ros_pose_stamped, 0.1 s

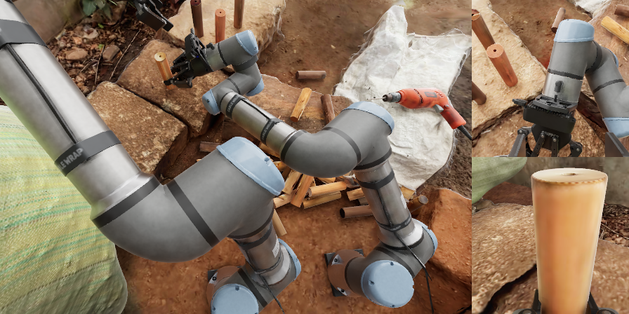R 724 351 181, -3 89 -45, 100 0 -7, 35. L 699 309 457, 17 -52 -84, -95 -30 0, 67. Camera 190 234 924, 29 -11 -95, -12 -99 7
right_pose: {position: {x: 0.7238, y: 0.3514, z: 0.1807}, orientation: {x: -0.617, y: -0.587, z: -0.349, w: 0.391}}
right_gripper: {position: 0.0352}
left_pose: {position: {x: 0.6992, y: 0.3091, z: 0.4567}, orientation: {x: 0.774, y: -0.565, z: 0.232, w: 0.169}}
left_gripper: {position: 0.0674}

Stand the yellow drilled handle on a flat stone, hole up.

right_pose: {position: {x: 0.7238, y: 0.3514, z: 0.1768}, orientation: {x: -0.617, y: -0.588, z: -0.349, w: 0.390}}
right_gripper: {position: 0.0001}
left_pose: {position: {x: 0.6992, y: 0.3090, z: 0.4568}, orientation: {x: 0.773, y: -0.565, z: 0.232, w: 0.169}}
left_gripper: {position: 0.0672}
